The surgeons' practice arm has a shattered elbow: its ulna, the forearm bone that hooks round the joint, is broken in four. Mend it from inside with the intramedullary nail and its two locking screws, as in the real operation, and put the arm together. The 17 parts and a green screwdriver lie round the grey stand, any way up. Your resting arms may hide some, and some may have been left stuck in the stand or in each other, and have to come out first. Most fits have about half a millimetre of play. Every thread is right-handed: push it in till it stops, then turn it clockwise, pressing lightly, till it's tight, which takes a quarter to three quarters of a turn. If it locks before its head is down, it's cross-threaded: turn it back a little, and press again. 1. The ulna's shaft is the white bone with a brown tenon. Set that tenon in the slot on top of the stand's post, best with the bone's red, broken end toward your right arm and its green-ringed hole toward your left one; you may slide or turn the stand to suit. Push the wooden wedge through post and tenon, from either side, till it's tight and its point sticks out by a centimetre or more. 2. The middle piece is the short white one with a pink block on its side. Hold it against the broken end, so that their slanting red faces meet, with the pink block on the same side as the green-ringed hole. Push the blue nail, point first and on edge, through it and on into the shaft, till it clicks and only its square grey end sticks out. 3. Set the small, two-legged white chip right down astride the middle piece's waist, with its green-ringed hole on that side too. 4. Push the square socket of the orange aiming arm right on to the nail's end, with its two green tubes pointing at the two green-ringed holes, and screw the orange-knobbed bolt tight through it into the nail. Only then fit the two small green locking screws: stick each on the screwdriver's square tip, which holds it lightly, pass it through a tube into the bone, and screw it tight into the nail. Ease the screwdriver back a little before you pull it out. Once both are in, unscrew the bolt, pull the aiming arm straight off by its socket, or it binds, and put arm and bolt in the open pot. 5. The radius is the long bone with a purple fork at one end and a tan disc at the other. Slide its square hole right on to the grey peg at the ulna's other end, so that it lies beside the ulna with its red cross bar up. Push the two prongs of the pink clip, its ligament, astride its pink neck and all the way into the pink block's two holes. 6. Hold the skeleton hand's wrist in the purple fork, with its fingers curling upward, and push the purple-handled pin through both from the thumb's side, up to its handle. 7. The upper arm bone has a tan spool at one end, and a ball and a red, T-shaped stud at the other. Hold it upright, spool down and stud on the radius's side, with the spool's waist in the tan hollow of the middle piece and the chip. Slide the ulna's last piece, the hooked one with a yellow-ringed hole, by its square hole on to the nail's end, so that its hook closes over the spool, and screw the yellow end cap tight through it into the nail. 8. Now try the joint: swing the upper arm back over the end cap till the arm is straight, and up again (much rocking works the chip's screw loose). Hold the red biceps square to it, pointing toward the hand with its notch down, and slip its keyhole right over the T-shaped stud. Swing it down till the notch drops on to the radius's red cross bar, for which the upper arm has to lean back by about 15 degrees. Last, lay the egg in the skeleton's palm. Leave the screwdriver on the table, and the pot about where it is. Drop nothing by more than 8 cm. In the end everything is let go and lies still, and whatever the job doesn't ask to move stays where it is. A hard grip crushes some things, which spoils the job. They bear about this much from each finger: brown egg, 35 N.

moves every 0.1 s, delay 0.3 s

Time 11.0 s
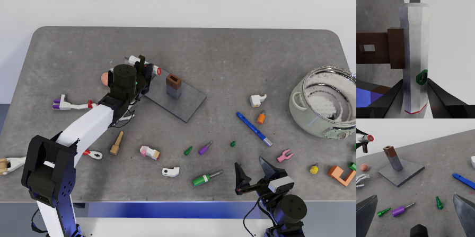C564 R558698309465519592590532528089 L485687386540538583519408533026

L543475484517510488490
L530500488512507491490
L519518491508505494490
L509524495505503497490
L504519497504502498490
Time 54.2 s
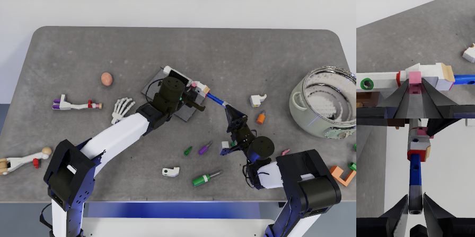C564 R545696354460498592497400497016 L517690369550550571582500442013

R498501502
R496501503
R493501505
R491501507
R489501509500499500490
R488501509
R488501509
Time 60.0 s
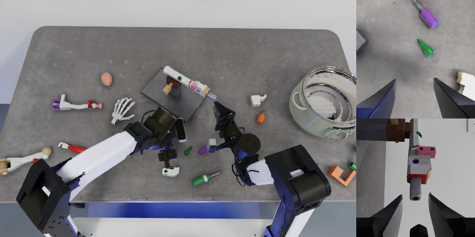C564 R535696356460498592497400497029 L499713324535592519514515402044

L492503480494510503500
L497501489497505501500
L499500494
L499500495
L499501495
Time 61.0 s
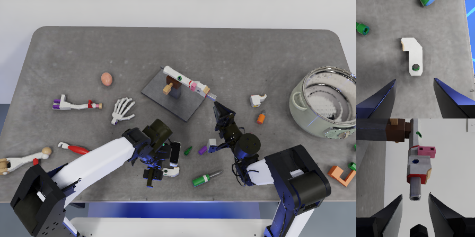C564 R535696356460498592497400496029 L492717308525597498484502401044

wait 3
L502505500
L503510500
L505517501
L506520501
L506518502
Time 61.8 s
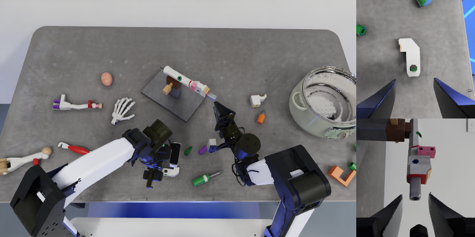C564 R535696356460498592497400496029 L492717308525597497484501401044

L505511502
L504510502
L503510501
L502510501
L503509502
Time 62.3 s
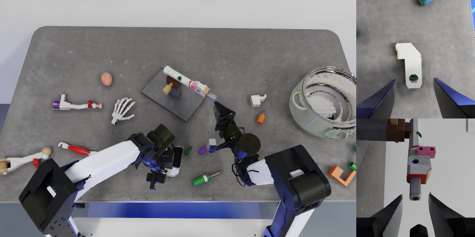C564 R535696356460498592497400496029 L494724307525597497483501401044

L503509502
L502509501
L502508501
L501505501500499500460
L501503502500499500460
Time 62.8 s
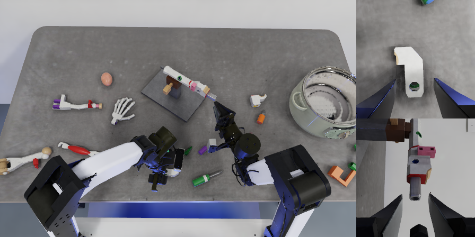C564 R535696356460498592497400496029 L495728307525597497483501401044

L500502502500499500470
L500502501500499500481
L500502501500499500481
L500502501500499500481
hold
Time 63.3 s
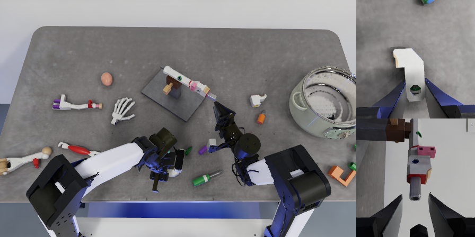C564 R535696356460498592497400496029 L495729307526597497483501401020

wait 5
R491500497499496499500 L499497501
R483500493499491499500 L499492501
R465500484499482498515 L495481502500504500490
R452500477498476498515 L490471502500507500490
R444499467498470498509 L481459503500515500490
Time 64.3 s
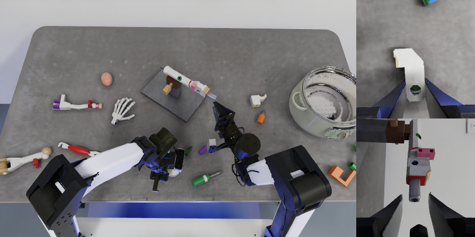C564 R534696356458498591497400497029 L495729307526597497484501401020

R444500462498468498500 L474454502500521500490
R447499456498467498500 L467450501499526499490
R450498452498467498500 L464450500499529499490
R455497447497467498500 L464452498498529499490
R459497444497466499500 L466455496498528499490
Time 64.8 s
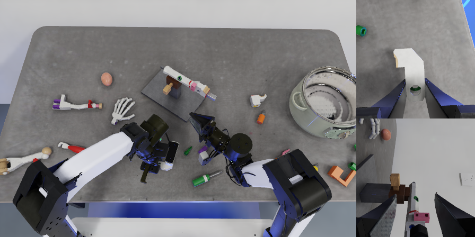C564 R512695342424501565496400498043 L488715311525597494468503405020

R467497443497467499500 L474465493498522499490
R473496443498468499500 L481474492497517499490
R482497456498476499500 L491485492497510499490
R489498468498483500500 L496491492498505499490
R495499485499491500500 L499495493
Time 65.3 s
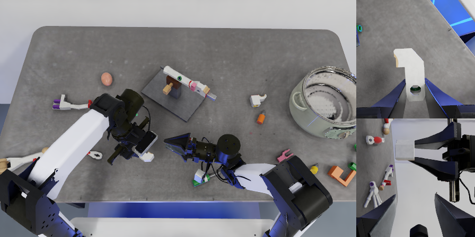C564 R493693318402503518496400499043 L474697314523596485436504423020

R497499494499496500500 L500495494
L500495494
L499495494
L500496495
L500497497
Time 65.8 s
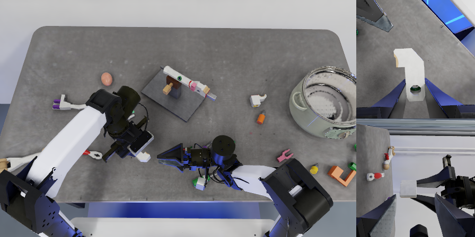C564 R489692307400503498497400499043 L473695314523596483432503427020

hold
hold
hold
hold
hold
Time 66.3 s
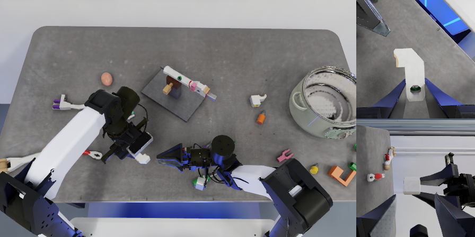C564 R489692307400503498497400500043 L473694312523596482431503427020

R496501500
R491502501
R486502501500499500500
R485501501
R486501501
R491502501
R492502501
